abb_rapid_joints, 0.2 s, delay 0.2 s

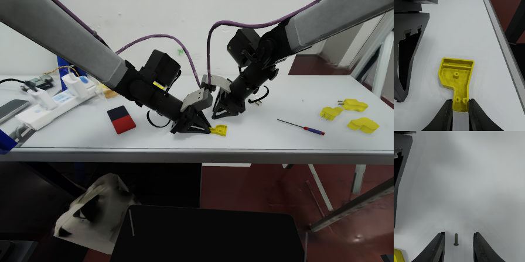R joints 36 133 93 -26 -24 -41, 381 -37 14, 6 56 -83, 99 -12 -1, 24. L joints -39 131 74 5 43 39, 314 -7 15, -9 -82 -57, -100 9 3, 14. Camera -6 4 338, 69 3 -72, 3 -100 -2
T_ROB_R: MoveAbsJ [36.0,133.4,93.3,-25.6,-24.4,-41.4], vmax, fine, tool0;
T_ROB_R: g_MoveTo 24.5;
T_ROB_L: MoveAbsJ [-39.5,131.1,74.3,5.3,43.5,38.7], vmax, fine, tool0;
T_ROB_L: g_MoveTo 13.8;

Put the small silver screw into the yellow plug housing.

T_ROB_R: MoveAbsJ [36.1,133.7,93.2,-25.5,-24.2,-41.3], vmax, fine, tool0;
T_ROB_R: g_MoveTo 20.7;
T_ROB_L: g_MoveTo 8.5;
